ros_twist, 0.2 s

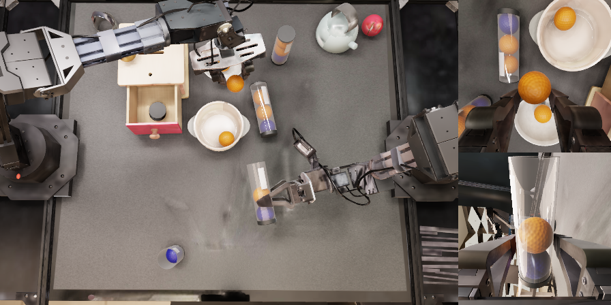R -107 -64 92, -23 97 -10, 17 -6 -98, 41. L 163 -3 119, -7 -13 -99, -23 97 -11, 36. Camera -155 9 943, 18 0 -98, 0 -100 0

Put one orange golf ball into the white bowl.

right_twist: {linear: {x: 0.000, y: 0.000, z: 0.000}, angular: {x: 0.00, y: 0.00, z: 0.00}}
right_gripper: {position: 0.000}
left_twist: {linear: {x: 0.140, y: 0.042, z: -0.008}, angular: {x: 0.22, y: -0.08, z: 0.05}}
left_gripper: {position: 0.000}
